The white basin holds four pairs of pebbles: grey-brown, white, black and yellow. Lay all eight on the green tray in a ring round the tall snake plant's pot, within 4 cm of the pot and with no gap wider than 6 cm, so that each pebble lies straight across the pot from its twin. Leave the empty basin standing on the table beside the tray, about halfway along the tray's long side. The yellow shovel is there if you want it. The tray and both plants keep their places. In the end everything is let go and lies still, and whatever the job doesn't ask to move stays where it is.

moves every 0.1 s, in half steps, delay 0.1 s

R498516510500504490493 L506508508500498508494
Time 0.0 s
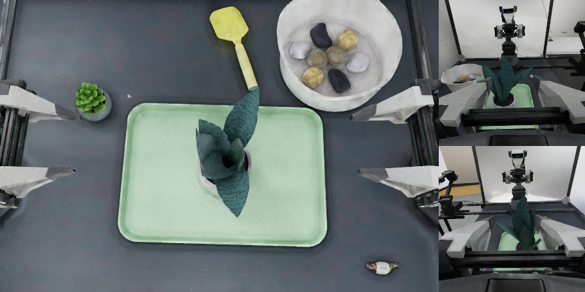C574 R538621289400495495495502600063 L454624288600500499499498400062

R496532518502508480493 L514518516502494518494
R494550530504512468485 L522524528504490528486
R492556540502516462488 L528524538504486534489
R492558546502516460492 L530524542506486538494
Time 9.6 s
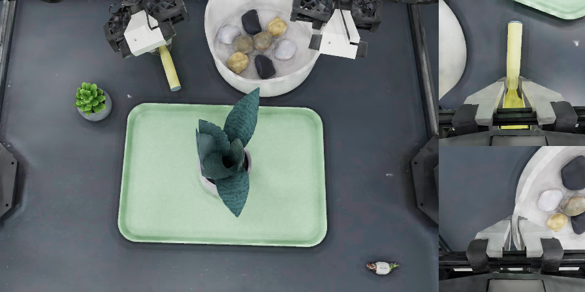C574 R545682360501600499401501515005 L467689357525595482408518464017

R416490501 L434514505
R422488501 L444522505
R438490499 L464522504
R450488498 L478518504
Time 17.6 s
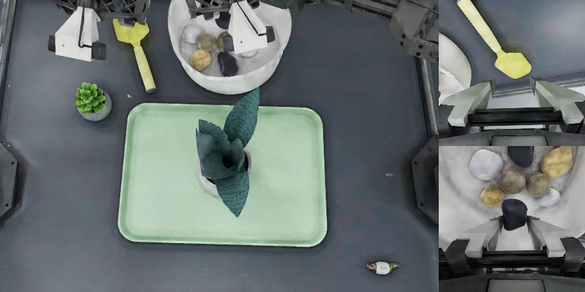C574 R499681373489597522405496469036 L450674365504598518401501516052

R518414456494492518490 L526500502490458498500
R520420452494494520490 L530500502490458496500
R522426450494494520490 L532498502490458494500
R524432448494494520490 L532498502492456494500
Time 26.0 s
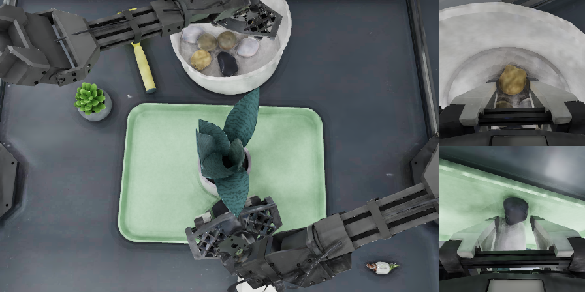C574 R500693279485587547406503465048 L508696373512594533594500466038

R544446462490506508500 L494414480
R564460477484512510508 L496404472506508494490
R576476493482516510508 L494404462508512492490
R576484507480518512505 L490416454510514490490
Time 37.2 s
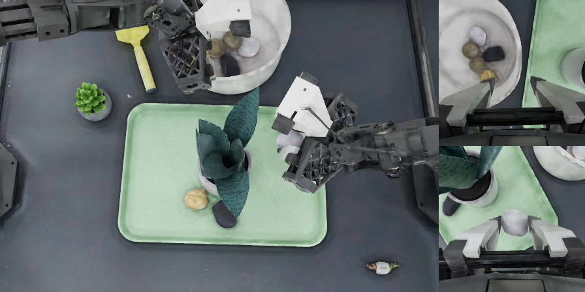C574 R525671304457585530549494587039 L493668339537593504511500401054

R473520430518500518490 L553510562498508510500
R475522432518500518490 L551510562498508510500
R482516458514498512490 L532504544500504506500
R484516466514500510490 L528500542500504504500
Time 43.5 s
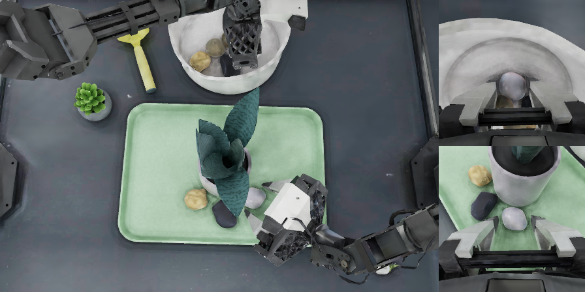C574 R515689284441565549557491582051 L511696360521598498500498400038

R550458524482522488500 L486394496500478498490
R548470540476528486500 L482392490500470498490
R545480556472532486500 L480406482498464498490
R541484562470534488500 L478418480498462498490
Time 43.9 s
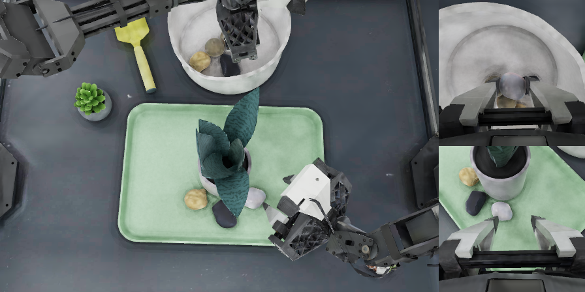C574 R523681287451573547566495575051 L507686359518598498515495401038

R537488562470534490500 L478432474496462500490
R535490560470532490500 L478438474496462500490
R533492560470532494500 L478444472496462498490
R531490562470532496500 L476446472496460498490
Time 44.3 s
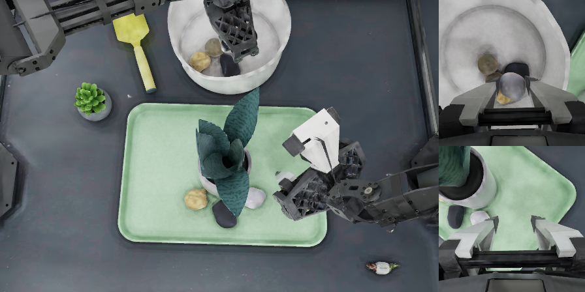C574 R529678298465584542580503560051 L502680354515599498539492408038

R527490562470534498500 L476448470496460496490
R523490564470534498500 L476452472496460496490
R515484564472534500500 L476452472496460496490
R509480566472534502500 L474456470496462496490
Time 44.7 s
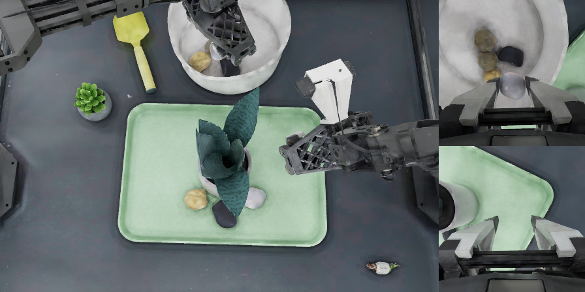C574 R534676310475591533590510542051 L497676349514599497562489422038

R501478566474534504500 L472458466496462496490
R497480568476536504500 L470460464494460494490
R487480568476536502500 L468462462494460494490
R481484568476536500500 L468466464496462496490
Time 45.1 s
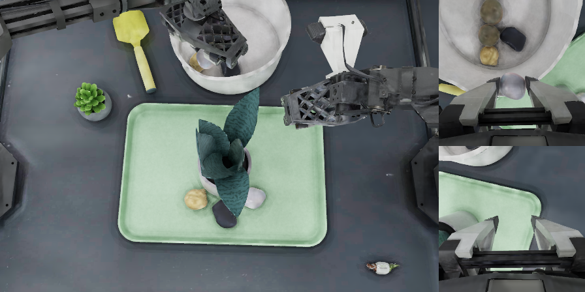C574 R535672321480595523597516519051 L491673343514599496580486441038

R471488564476536498500 L470468462496462496490
R463492560476536498500 L470474460494460496490
R451494554476534498500 L470476458494460498490
R444496553476534498500 L472480458496460498490
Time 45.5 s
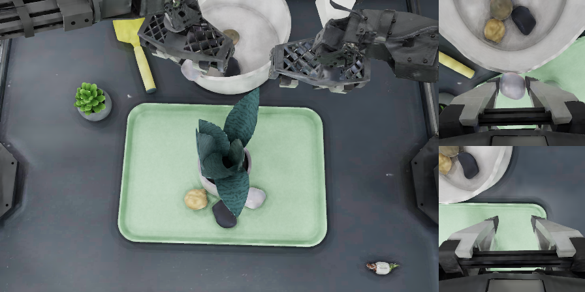C574 R531670332486598513599515494051 L485671336515599495592485464038

R440498547476536498500 L476486456496462498490
R436500543476536498500 L480492456494462498490
R430502541476534500500 L486498458494462498490
R426502537478534500500 L490502460494462500490
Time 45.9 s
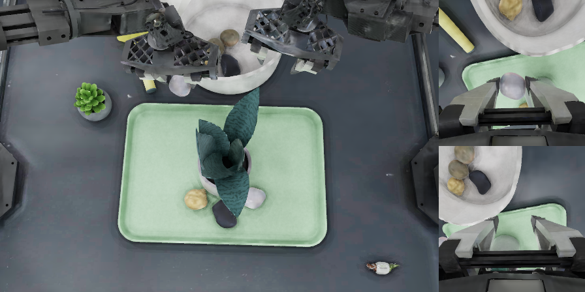C574 R521669340489599501595511471051 L480671328515599495598484489038

R424504535478534502500 L494506460492462500490
R424506533478534502500 L498510460492462498490
R424504535478534506500 L502514462492462498490
R424504533478532506500 L504518462492462498490
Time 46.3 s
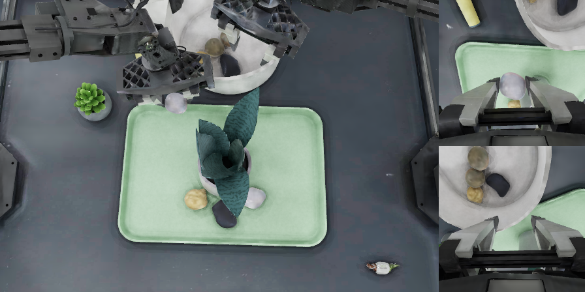C574 R509670345489599490587505451051 L479675321515599493598486515038

R448502522484520506500 L504508476496476498490
R454502522488518506500 L506510480496478498490
R452500522488520508500 L508512482496476498490
R452500522488520508500 L510514482496476498490
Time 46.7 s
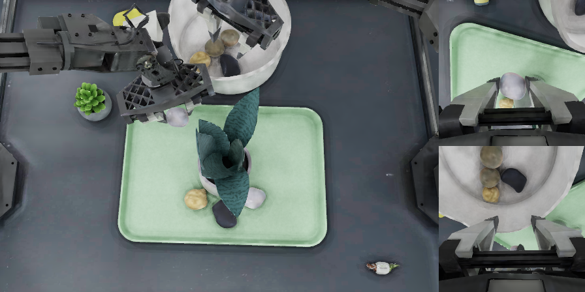C574 R500671349485597482579501439051 L480678316517598492593486533038

R468498518492514506500 L508510486498486498490
R472496518494512508500 L506512490498488498490
R474498518496512508500 L506516492498488500490
R474496516496512508500 L506518494498488500490
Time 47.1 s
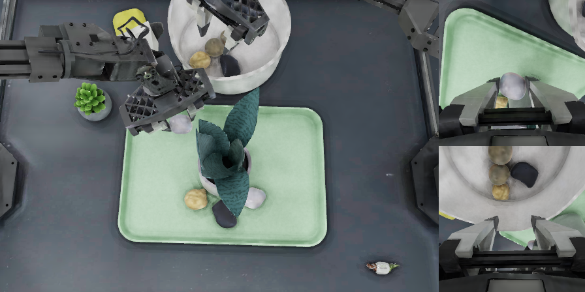C574 R495672352481596478573499432051 L481680314520598493589485543038

R476496518496510508500 L504518494498490500490
R478494516496510506500 L504516494498490500490
R478494516498510506500 L504514494498490500490
R480494514498508506500 L506514494498492500490
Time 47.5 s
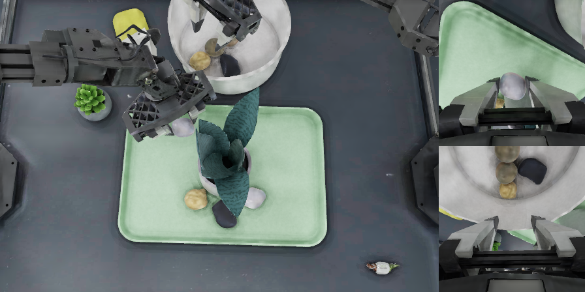C574 R492673354477595477569499428051 L482682313521598493586485549038

R480494512498508506500 L504514492498494500490
R486494510498506506500 L502508496
R490492508500504506500 L500504498
R494494506
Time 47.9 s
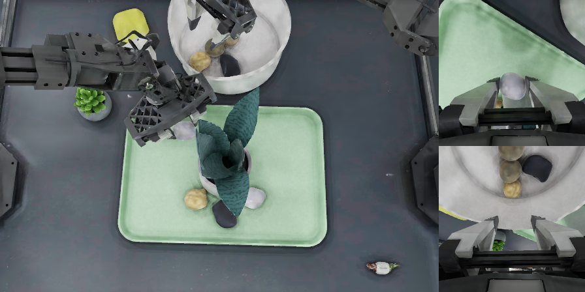C574 R490673355476594476567499426051 L482684313522597493584485551038

R494492506
R496492504
R496492504
R496494504
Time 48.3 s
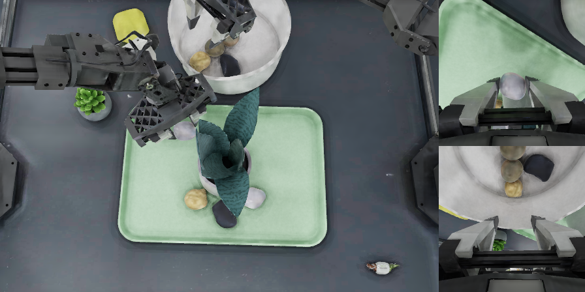C574 R489673355475594476567499425051 L482684313522597493584485552038

R498494502
R498494500
R498494500
R500494500
R500496500
R500494500
R500496500
R500496500
R500496500
R500496500
R500496500
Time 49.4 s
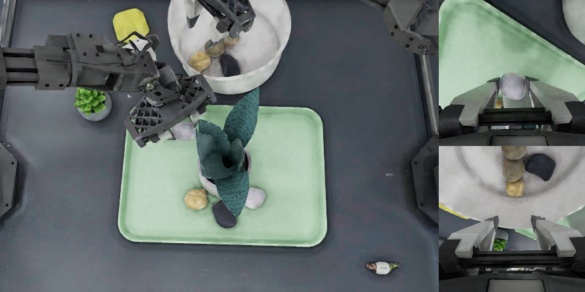C574 R489673356474594477566500425051 L482684312521597493584486552038

hold
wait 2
R502528500 L512518496
R504558500 L520536492
R500580496 L524548488
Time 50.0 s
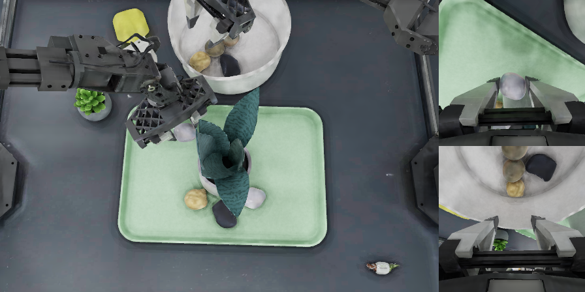C574 R489674356473594477566501425051 L483686312521598492584486552038

R498592492 L524550486
R494602486 L518538492
R492608484496496494500 L514524496
R494588482496496494500 L508510500
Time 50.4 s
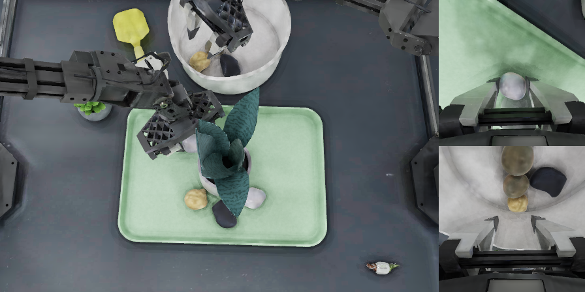C574 R488686356471593478565502424051 L486694309520598492585486551038

R496570482496496496500 L506502502
R498548484 L504500500
R500534486 L504500502
R502530486498496494500 L504500500
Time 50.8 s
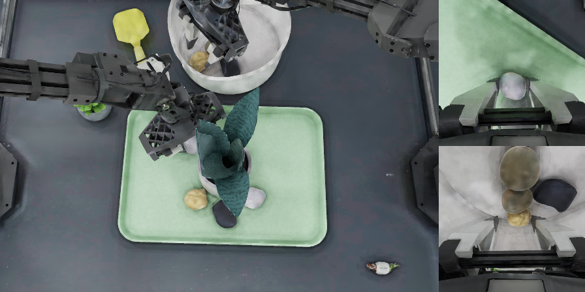C574 R487693356471593478565502424051 L486695309521598492585486552038

R502530486498498494500 L504500500
R500528486498496496500 L504500502
R500524486
R502520490498498496469 L502500500500500500514
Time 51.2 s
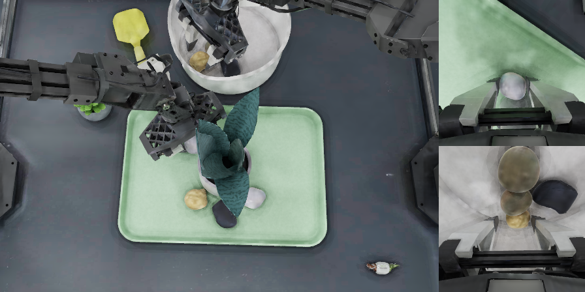C574 R487694355472593477566501425051 L487695310521597493584486552038

R502514492498498498469 L500500500500500500513
R502508498498500498481 L500500500500500502510
R502506498500500498483 L496500500
R502506498500500498483 L496502498
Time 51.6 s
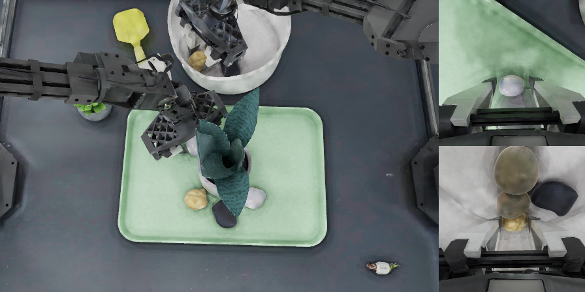C574 R487695354473593477566500425038 L488695310522597493584485552049

R500506498498500500483
R504478500 L488476506
R508452504 L480452512
R514426508 L478434524500500498500
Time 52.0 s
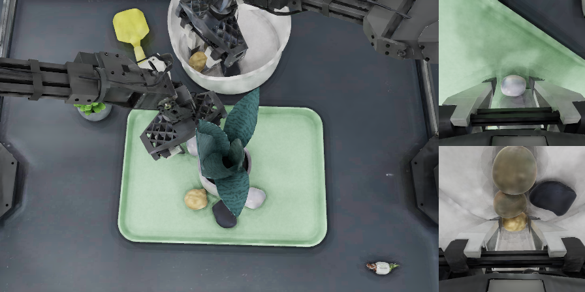C574 R488695353474593475567498425038 L486694309520598492585487552049

R514402514504504506490 L478430534
R518384510506508512490 L478436546500498492506
R528386504506510514490 L480440548502500490506
R542400492504516514490 L482442552502502490500
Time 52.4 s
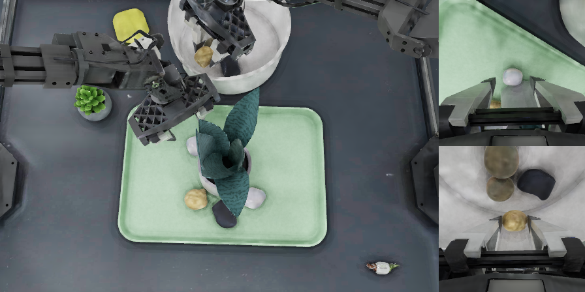C574 R491685352475593475567498426038 L483684314521597492585486551053

R546412482502518516490 L485446554502502490500
R550422474502520518490 L491448558500502490500
R554434467502522516490 L499446564500502490500
R556444465504522514490 L507448568502502490500
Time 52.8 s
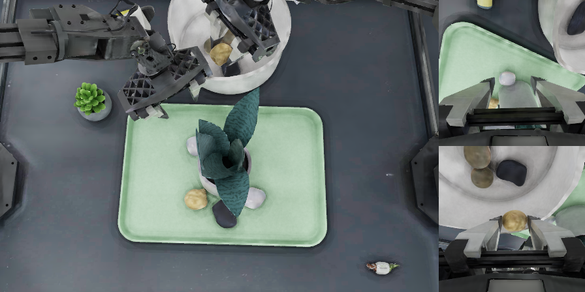C574 R500674346467592477560502420038 L481677322525596491585483549054

R558452461504522514490 L513452570502502490500
R556464455504522510490 L521462570502504494500
R554474449502520506490 L525474568500504498500
R543490440502516500490 L533484566500506504500
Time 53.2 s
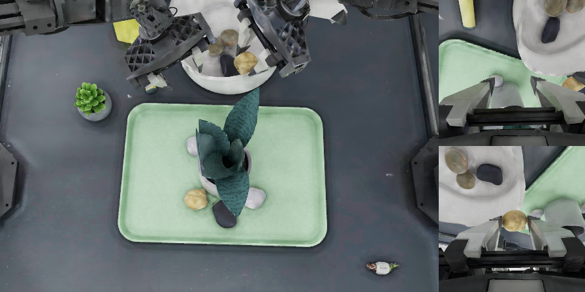C574 R510669338460590483549505413038 L483670333528596491586479547054

R537502438502514496490 L539488564500506506500
R527516436502510492490 L547494560500508512500
R519526436500510490490 L549498556502510514500
R510518460500506494490 L530496540502506510500
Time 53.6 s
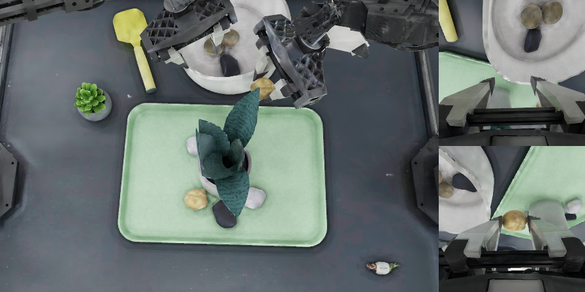C574 R517672327463592486542503409038 L491670342522597488589485543054

R506520468502504496490 L530498532502506510500
R504522474502506496490 L534498528502506512500
R502524472500506496490 L534500528502506514500
R500514480 L524496516502504508500
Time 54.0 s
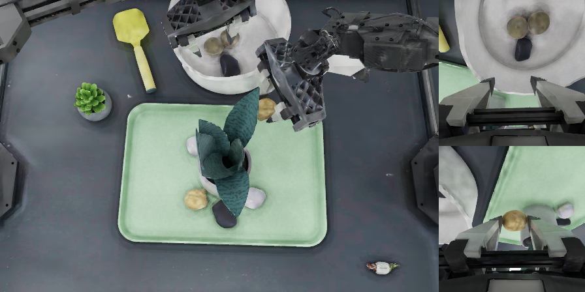C574 R518677320467593487540501408038 L496672348512598488592493539054

R500518488 L520492512502502504500
R500520492500504498490 L520492512502502504500
R500522490 L520492514
R498520490 L518490512502502502500
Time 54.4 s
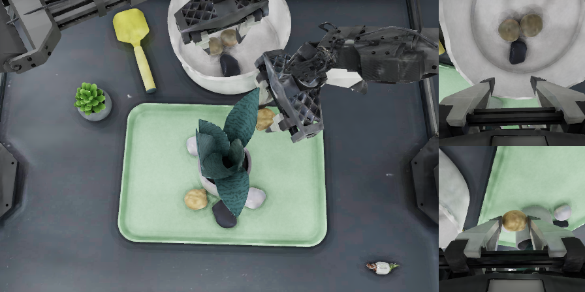C574 R518679317467594487539501408038 L500673350507599487593498537054

R498520492500504498490 L516488512502502502500
R500518494 L514488510
R500518492 L514488510504502502500
R500518494498504498490 L514488510
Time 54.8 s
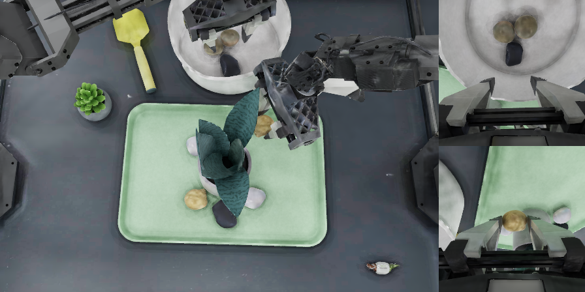C574 R517682315468594487538501408038 L503674351504599487593500535054

R500510496 L510486508
R500506500 L506484506
R500504502 L502484504
L500484506
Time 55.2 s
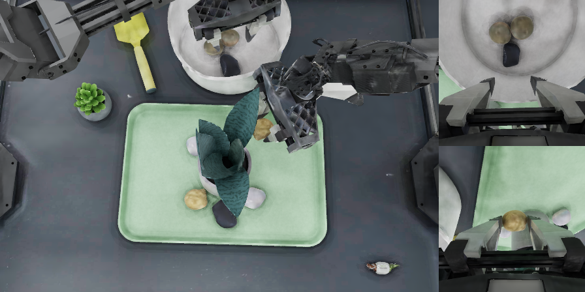C574 R517684314469594487538500407038 L504674351503599488594501535054

L500484504
L500484506
L502484504
L502484504
L502486502
L500488504
L502488502
L500490502
L500492500
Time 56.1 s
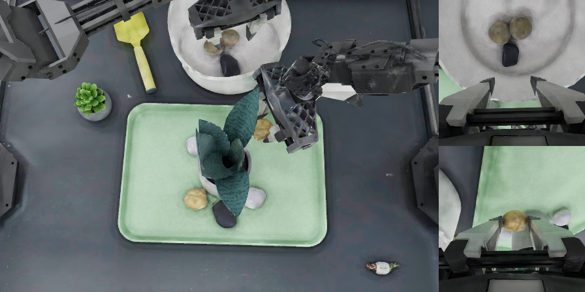C574 R517684314469594487537500407038 L504673352504599488594501535055

L500496500
hold
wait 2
R492518494 L496530498498516502500
R484538488502500500490 L494556498500534502500
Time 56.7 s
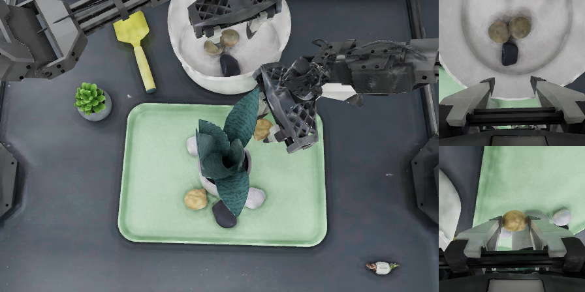C574 R517684314469594487537500407038 L504673352504599489594500534055

R480550482 L494582496498530502500
R478554476 L494596494498518504500
R484540478 L494608492496508506500
R488526484 L494612490496504506500
